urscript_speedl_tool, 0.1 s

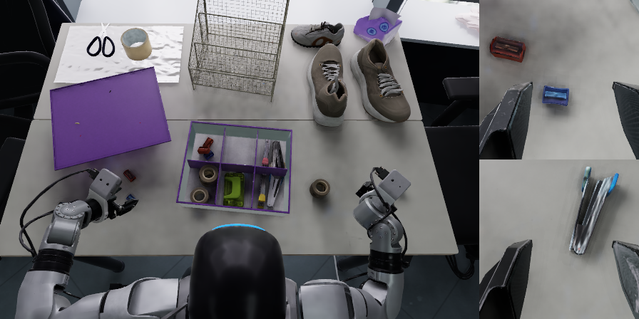R 371 792 266, 49 70 51, 69 4 -72, 54. L -275 783 253, 39 74 54, 84 -4 -54, 53. Camera 851, 1 91 41, 100 -1 0

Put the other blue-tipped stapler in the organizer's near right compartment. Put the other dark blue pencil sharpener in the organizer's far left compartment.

speedl(in_tool([0.005, 0.031, 0.017, -0.08, -0.03, 0.05]), a=5) # right
rq_move(81) # right
speedl(in_tool([-0.019, -0.013, -0.012, -0.01, -0.01, 0.02]), a=5) # left
rq_move(85) # left
